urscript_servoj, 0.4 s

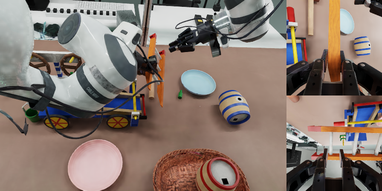R joints 33 13 0 -112 74 144 77, 547 -44 301, 14 79 -59, -99 16 -1, 27. L joints -19 -7 -40 -139 -79 181 20, 389 72 300, 43 -57 -70, -15 -81 57, 21. Camera -107 182 745, 65 -14 -75, -9 -99 10
servoj([0.5846, 0.2299, 0.0030, -1.9616, 1.2912, 2.5186, 1.3468]) # right
rq_move(176) # right
servoj([-0.3374, -0.1274, -0.6943, -2.4263, -1.3754, 3.1559, 0.3450]) # left
rq_move(191) # left

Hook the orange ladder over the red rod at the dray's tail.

servoj([0.5846, 0.2648, 0.0206, -1.9331, 1.3415, 2.5486, 1.3341]) # right
rq_move(177) # right
servoj([-0.3380, -0.1282, -0.6941, -2.4263, -1.3727, 3.1562, 0.3420]) # left
rq_move(255) # left
